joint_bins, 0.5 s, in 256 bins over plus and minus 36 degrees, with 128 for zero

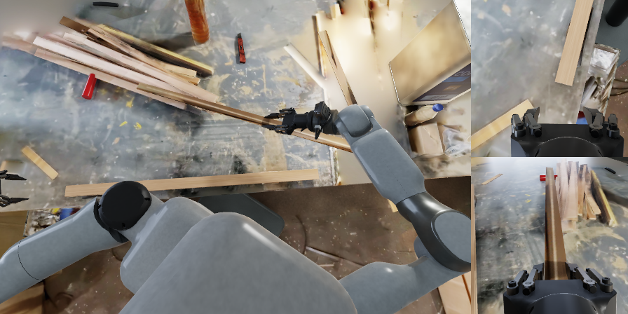R joints 32 59 -81 81 66 -3 -53, 460 113 168, -23 77 -59, 96 29 1, 36. L joints 163 -66 -112 -77 -20 -30 81, -216 674 161, 17 -13 -98, -60 -80 0, 72. Camera 111 12 972, 21 14 -97, 56 -83 0

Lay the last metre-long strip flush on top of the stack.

128 135 128 133 127 128 129 0 128 128 128 128 128 128 128 206
